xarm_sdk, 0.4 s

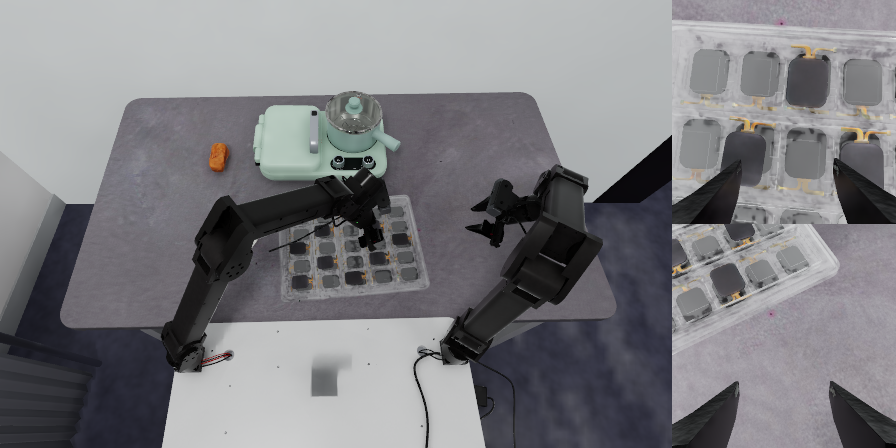R 293 -375 127, 28 55 -79, 91 -42 3, 55. L 301 -137 71, 11 -48 -87, -99 -17 -3, 56. Camera -145 -11 916, 48 -3 -88, -3 -100 2
right.set_servo_cartesian([293.2, -374.8, 126.6, 178.0, -38.2, 66.5])
right.set_gripper_position(534)
left.set_servo_cartesian([300.6, -136.8, 71.0, -178.2, -29.5, -81.1])
left.set_gripper_position(545)

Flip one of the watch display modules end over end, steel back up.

right.set_servo_cartesian([278.5, -378.3, 125.0, 180.1, -37.6, 67.2])
right.set_gripper_position(540)
left.set_servo_cartesian([297.6, -155.7, 56.8, -179.3, -28.0, -82.9])
